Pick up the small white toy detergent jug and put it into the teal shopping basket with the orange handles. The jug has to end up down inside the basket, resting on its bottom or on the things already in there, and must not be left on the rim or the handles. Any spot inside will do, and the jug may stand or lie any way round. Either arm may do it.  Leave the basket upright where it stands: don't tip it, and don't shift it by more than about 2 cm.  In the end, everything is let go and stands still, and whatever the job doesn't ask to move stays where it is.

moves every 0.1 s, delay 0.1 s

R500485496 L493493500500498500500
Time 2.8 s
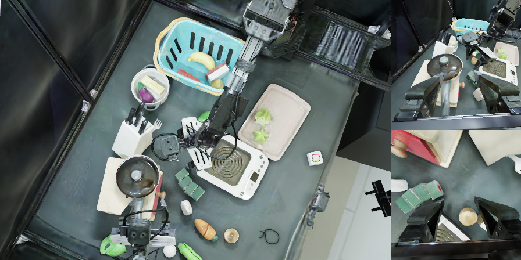C574 R488805317460591489471499596063 L468767280506536593600497494062

R500470492499499500500 L487485500500495500500
R500460487497499501500 L482480501501494500500
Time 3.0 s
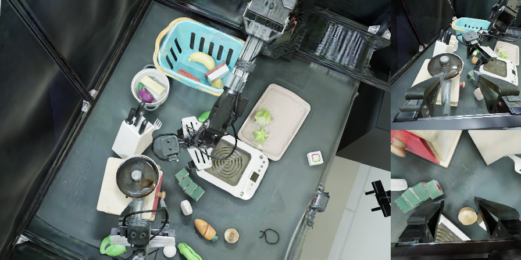C574 R489804317461592490471498596063 L467767280505537593600497496062

R499454478494498502500 L479480501502492500500
R500453471493498502500 L477484500501491499500
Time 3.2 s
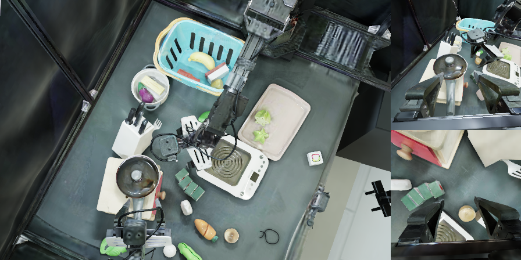C574 R488799316461592490471498596063 L464764279501538593600498500062

R501454466493497501500 L475485500502490499500
R502465474494498501500 L483488501502493499500
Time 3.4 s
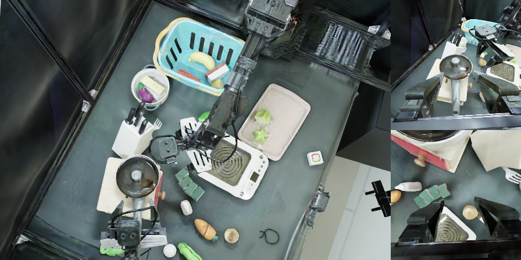C574 R488793312461591487469500595063 L460763279496538592600498505062

R501473471495498501500 L483489501502492499500
R501478464495498501500 L480490501502491500500
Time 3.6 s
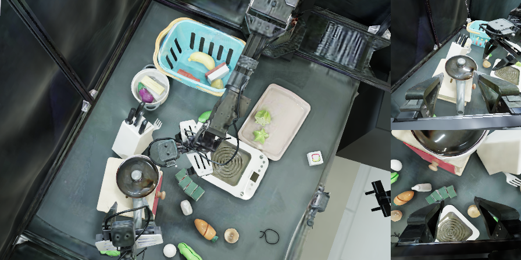C574 R488787308461591484469503595063 L457762279492538592599497510062

R501476457494497501500 L475489500502490501500
R503482468496498501500 L481490501501493501500
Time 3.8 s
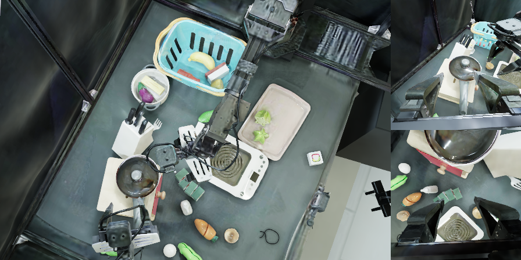C574 R488785302461590482468505595063 L453762279487537592599497516062

R503491467496498501500 L490492502501496500500
R502497461495497501500 L497493503
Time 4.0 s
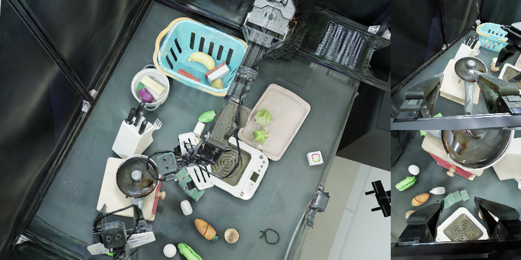C574 R488783297461590480467506594063 L450761278483537591598497520062

R502500458494497501500 L499494503
R503498468495498501500 L499494503
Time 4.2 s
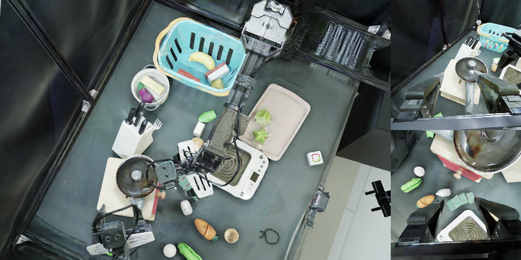C574 R488785291461590478466508594063 L450761278482537591598497520062

R503500473496498501500 L499494503
R502501477497499501500 L499494503
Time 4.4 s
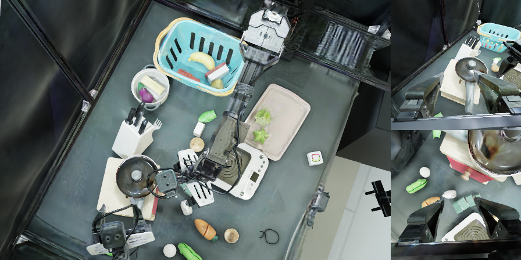C574 R488786286461589476465510593063 L450761278482537591598497520062

R502502479 L499495503
R502500481497499501500 L499494503
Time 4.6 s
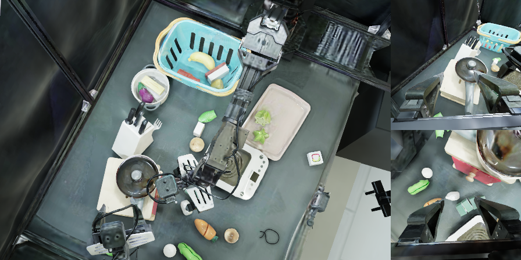C574 R488789283462589476465510593063 L450761278482537591598497520062

R503498483497499501500 L499494503
R503496485497499501500 L499495503
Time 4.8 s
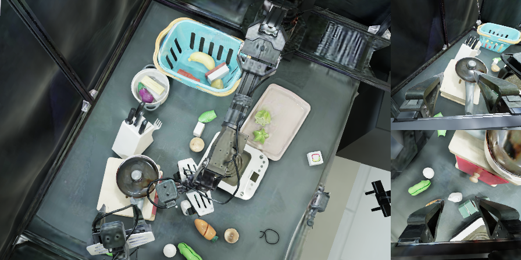C574 R488791281462589476464510593063 L450761278482537591598497520062

R502495487 L499494503
R502494487 L499495503
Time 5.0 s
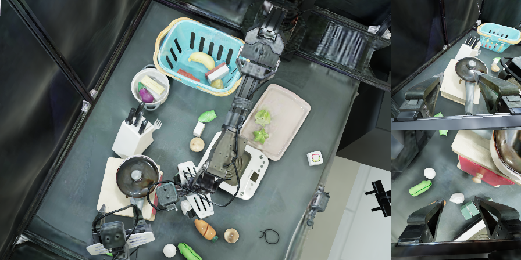C574 R488792280462589475464510593063 L450761278482537591598497520062

R502494488 L499494503
R502494488 L499495503
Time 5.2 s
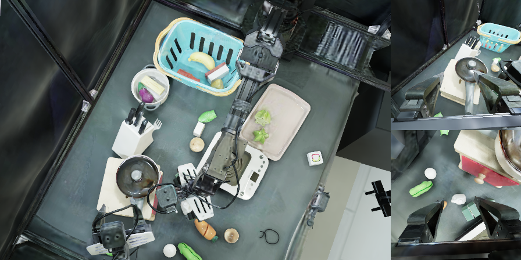C574 R488793278462589475464510593063 L450761278482537591598497520062

R502492490 L499495503
R503490491497499501500 L499495503
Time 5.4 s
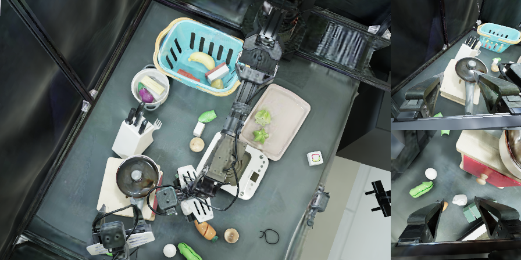C574 R488794277462589475464510593063 L450761278482537591598497520062

R503490494 L499495503
R503489494 L499494503
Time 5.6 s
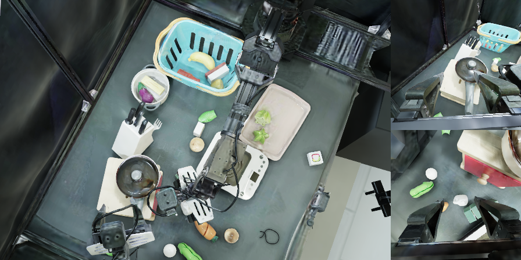C574 R488794277462589475464510593063 L450761278482537591598497520062

R503489494 L499495503
R502489495 L499496502
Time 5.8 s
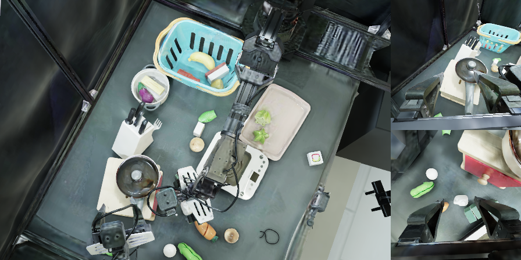C574 R488794277462589475464511593063 L450760278482537591598497520062

R503489494 L500497502
R503489495 L499497502
R503490495 L500497502
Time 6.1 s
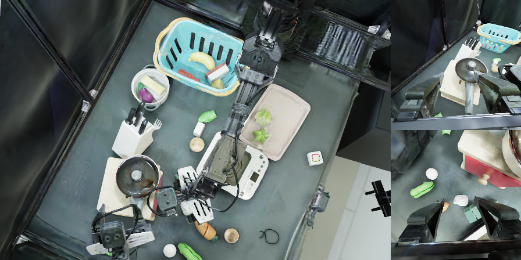C574 R488794277462589475464511593063 L450760278482537591598497520062

R503489494 L500497502
R503489494 L500497502
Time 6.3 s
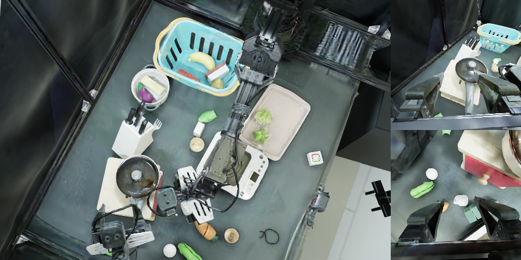C574 R488794277462589475464511593063 L450760278482537591598497520062

R503490495 L500497502
R503490495 L500497502
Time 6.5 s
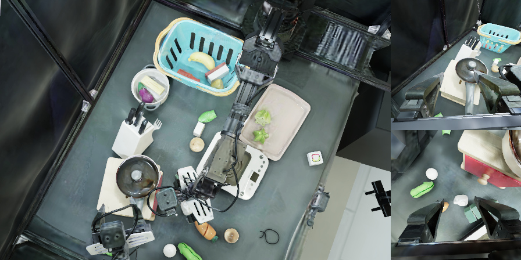C574 R488794277462589475464511593063 L450760278482537591598497521062

R503489495 L500497502
R503489494 L500498502
R503489494 L500497501
R503490495 L500497501
R503490495 L500497501
R503489494 L500497501
R502490495 L500498501
R503489495 L500498501
R503488494 L500497501
R503489494 L500498501
R503490495 L500498501
R503489495 L500498501
R503489495 L500498501
R503489494 L500498501
R504499498 L500498501
R504506501498498501500 L500498501
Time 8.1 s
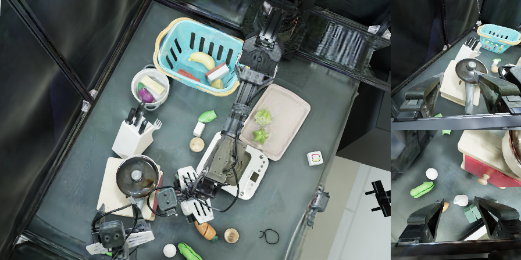C574 R488794277462589475464511593063 L450760279482537591598497521062

R504508502498498501500 L500498501
R502496500497499502500 L500498501
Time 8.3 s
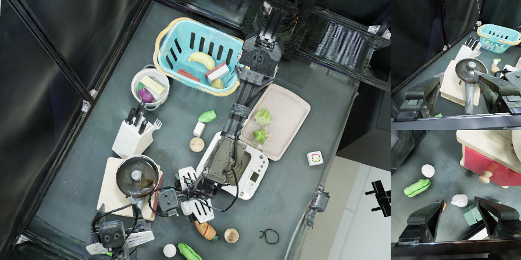C574 R488800278463589476462509592063 L450760279482537591598497521062

R501490498496500502500 L500498501
R500489496496500502500
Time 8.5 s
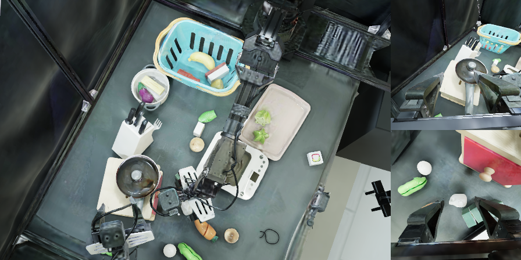C574 R489802279462589476462509592063 L450760279482537591598497521062

R500490496496500501500
R500490496496500501500
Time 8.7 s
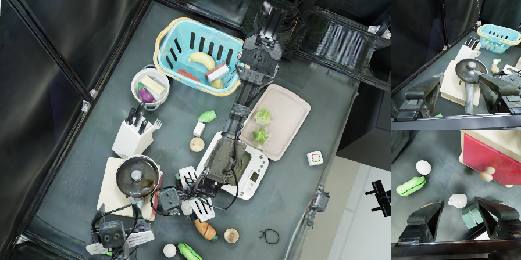C574 R489803279462589475462509592063 L450760279482537591598497521062

R500492496497500501500
R500492497497500501500
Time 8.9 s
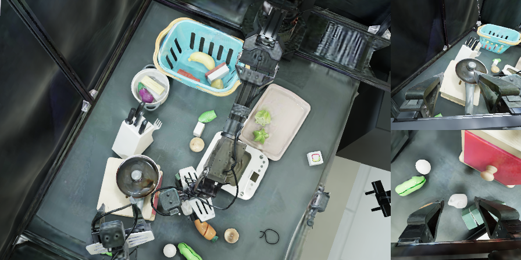C574 R489804278462589475461510592063 L450760279482537591598497521062

R500494497497500501500
R500493497497501501500
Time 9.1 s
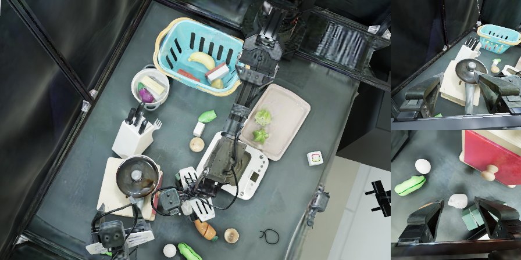C574 R489805278463589474461510591063 L450759279482537591598497521062

R499491497497501501500
R500490497
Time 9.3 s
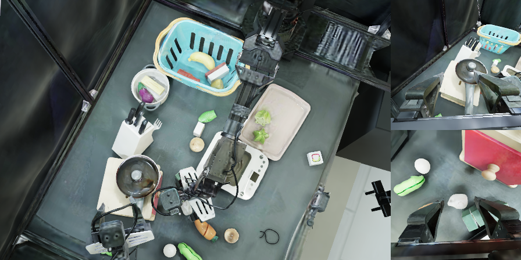C574 R489806278462589474461510592063 L450759279482537591598497521062

R499489497
R500489497
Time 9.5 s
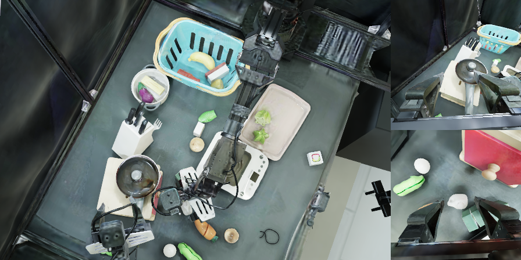C574 R489806278462589474461511592063 L450759279482537591598497521062

R499488497
R499487497
R499488497
R499487497
R499488497
R499487497
R500488497
R499487497
R499488497
R499488497
R499488497
R499487497
R499488497
R500489498
R499488497
R499488497
R499488497
R499488497
R500488498
R500488498
R499488497
R499487497
R499488497
R499487497498500501460
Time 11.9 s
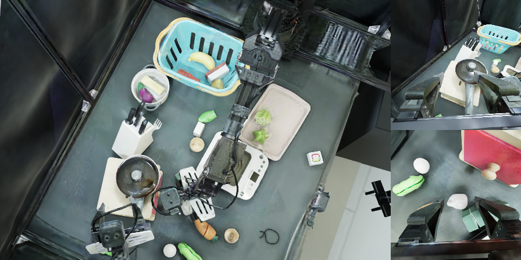C574 R489806279462589474461511592063 L450759279482537591598497521062

R499487497498500501460
R500488497498500501460
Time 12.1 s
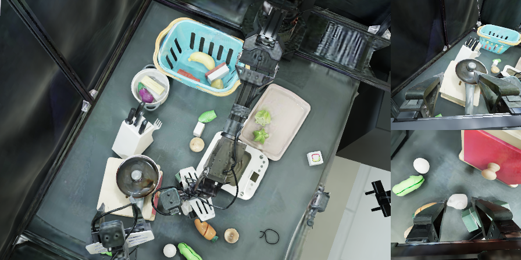C574 R489806279462589474461510592044 L450759279482537591598497521062

R500488496498500501461
R499487496498500501461
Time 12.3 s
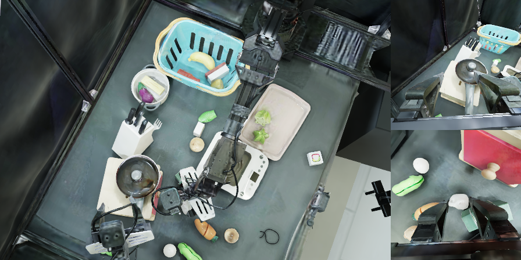C574 R489806279462589474461510592040 L450759279482537591598497521062

R499488496498500501461
R500471498
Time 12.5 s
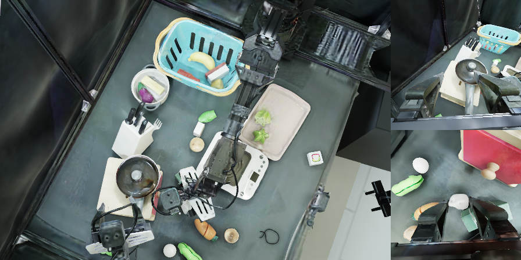C574 R489806279462589475462510592040 L450759279482536591598497521062

R499454499497500501490
R499436504496500502490
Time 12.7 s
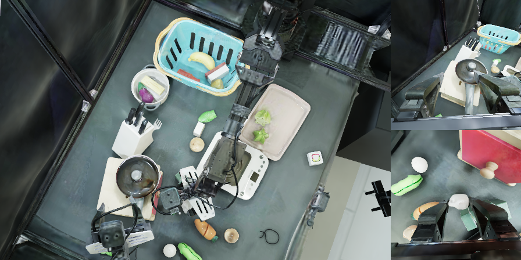C574 R489805280463590476462509592040 L450759279482536591598497521062

R499425507496500502490
R499422513497497502490
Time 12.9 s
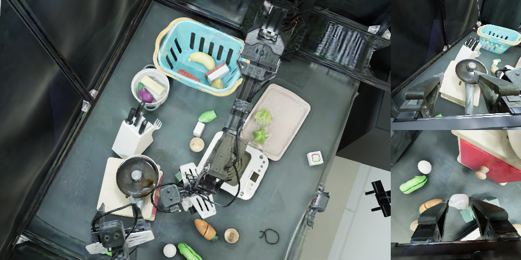C574 R490796281463589475462509592040 L450759279482536591598497521062

R499423517498495501490
R499427526499493501490
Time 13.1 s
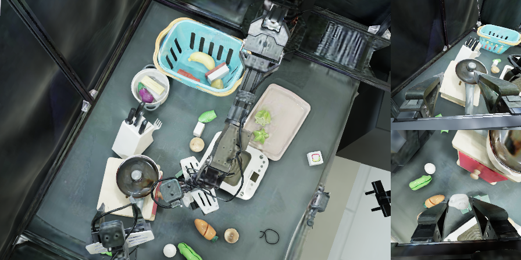C574 R491786283463589475459509591040 L450759279482536591598497521062

R498431534499493500490
R499447539499494500490
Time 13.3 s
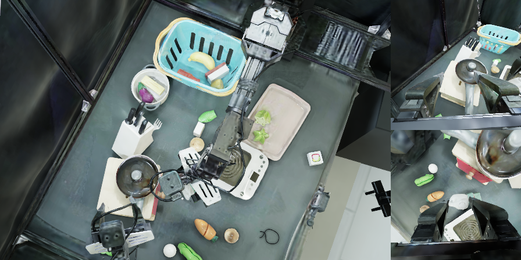C574 R491774287464590473454508589040 L450759279482536591598497521062

R501464540500494500490
R501473540501495500490
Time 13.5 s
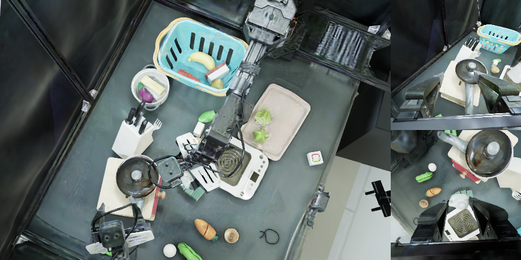C574 R491767294466590472451508587040 L450759279482536591598497521062

R502481540500495500490
R502487542500495500490
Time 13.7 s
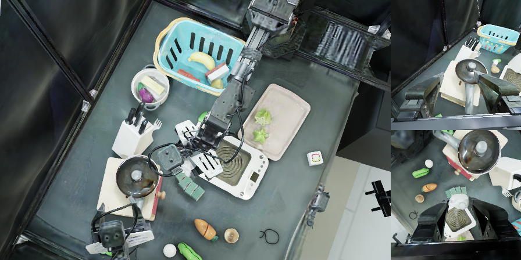C574 R491763301467590473448507585040 L450759279482536591598497521062

R502490543500495500490
R502493543500495500490
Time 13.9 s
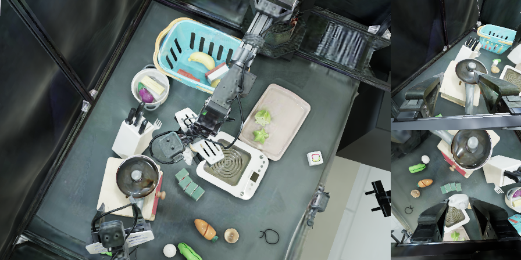C574 R492762308468590472445506583040 L450759279482536591598497521062

R502495543501495499490
R502497542501495500490
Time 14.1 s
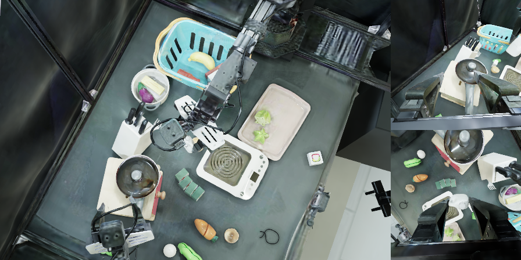C574 R492761316469591472442505581040 L450759279482536591598497521062

R502497527
R502497526500497500490
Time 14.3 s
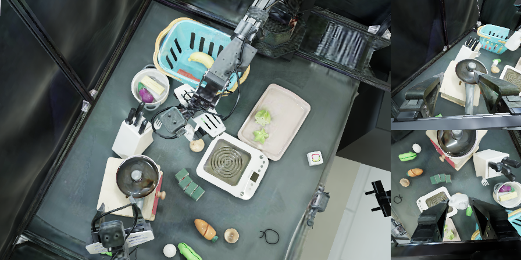C574 R493760323470591472440504580040 L450759279482536591598497521062

R502499532501496499490
R502499540501495499490
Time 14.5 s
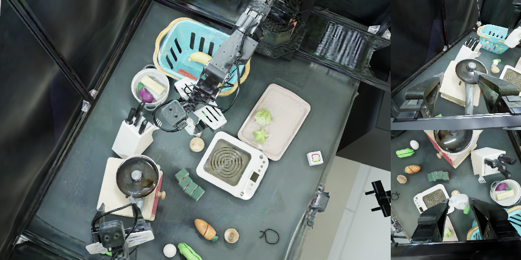C574 R493760327471591472437504578040 L450759279482536591598497521062

R500499528
R501500527500497499490
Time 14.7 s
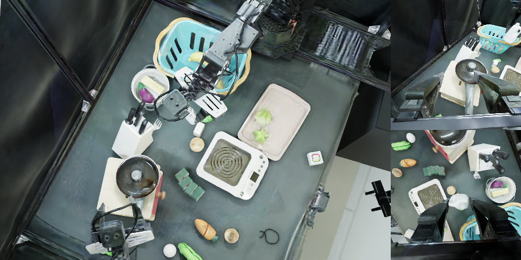C574 R493760334472592472435503576040 L450759279482536591598497521062

R503500532501496499490
R503500539501495499490
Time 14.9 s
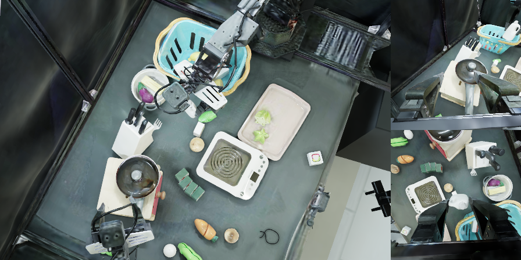C574 R494760339472592472433503574040 L450759279482536591598497521062

R500501527
R501502527501498499490
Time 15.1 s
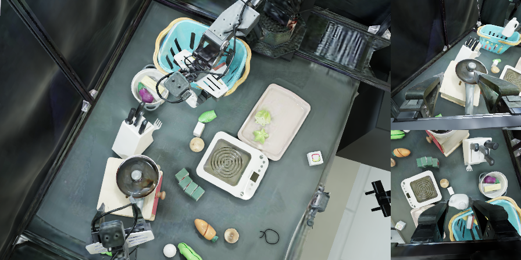C574 R494759345473592471431502572040 L450759279482536591598497521062

R503503532502496499490
R503502539502495499490
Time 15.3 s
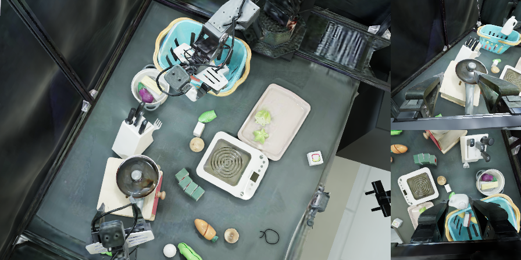C574 R495759350474592472429502571040 L450759279482536591598497521062

R501503527501498498490
R502504527501498498490
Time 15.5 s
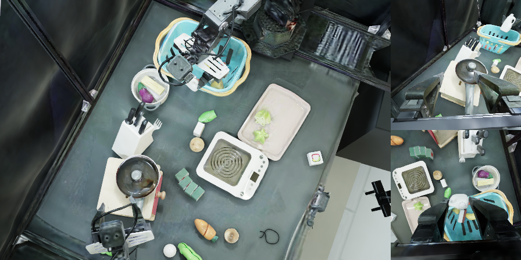C574 R495759357474592472427501569040 L450759279482536591598497521062

R504505531502496498490
R503504539502495498490
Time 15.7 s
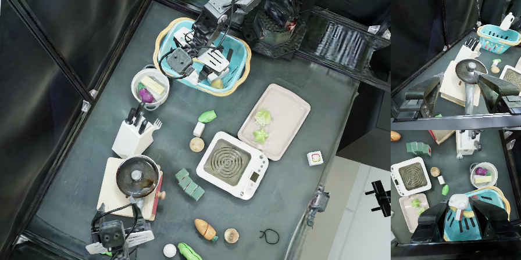C574 R496759361475593472426500567040 L450759279482536591598497521062

R501504527501498498490
R502510525501498498490
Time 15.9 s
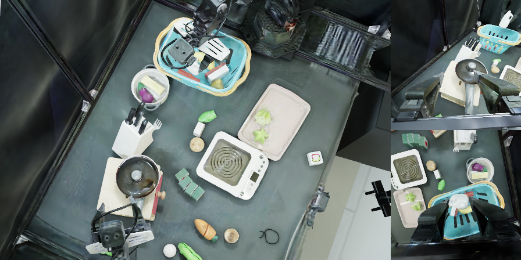C574 R496759368475593472424499565040 L450759279482536591598497521062

R504516528501496497490
R502518535502496497490
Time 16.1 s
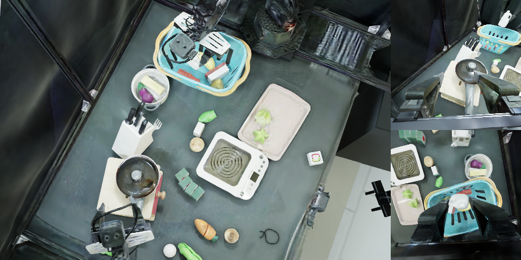C574 R497760372476593472422499563040 L450759279482536591598497521062

R501527531501498498490
R503535523
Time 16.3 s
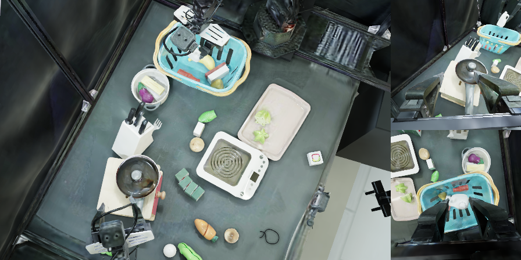C574 R497763379477594473420498561040 L450759279482536591598497521062

R502539518
R501542511
